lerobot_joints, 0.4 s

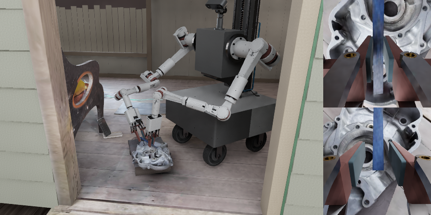R joints 144 -87 -124 -42 66 82 -80, 606 -10 221, -8 62 -78, 99 13 1, 30. L joints -123 -90 144 -80 -32 89 29, 595 88 224, 3 -20 -98, -99 -13 0, 11. Torso joints 20. Base. Camera 1296 1420 1000, -47 -81 -34, -87 50 0
{"right_j1.pos": 144.3, "right_j2.pos": -87.4, "right_j3.pos": -124.1, "right_j4.pos": -41.8, "right_j5.pos": 66.3, "right_j6.pos": 82.3, "right_j7.pos": -80.5, "right_grip.pos": 38, "left_j1.pos": -122.9, "left_j2.pos": -89.7, "left_j3.pos": 143.7, "left_j4.pos": -80.1, "left_j5.pos": -32.3, "left_j6.pos": 89.5, "left_j7.pos": 28.7, "left_grip.pos": 15, "t1.pos": 20.4, "forward.pos": 0.0, "left.pos": 0.0, "turn_left.pos": 0.0}

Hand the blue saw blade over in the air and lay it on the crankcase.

{"right_j1.pos": 144.6, "right_j2.pos": -84.7, "right_j3.pos": -123.1, "right_j4.pos": -45.8, "right_j5.pos": 66.8, "right_j6.pos": 86.1, "right_j7.pos": -78.9, "right_grip.pos": 42, "left_j1.pos": -122.9, "left_j2.pos": -89.7, "left_j3.pos": 143.7, "left_j4.pos": -80.1, "left_j5.pos": -32.3, "left_j6.pos": 89.5, "left_j7.pos": 28.7, "left_grip.pos": 5, "t1.pos": 20.4, "forward.pos": 0.0, "left.pos": 0.0, "turn_left.pos": 0.1}
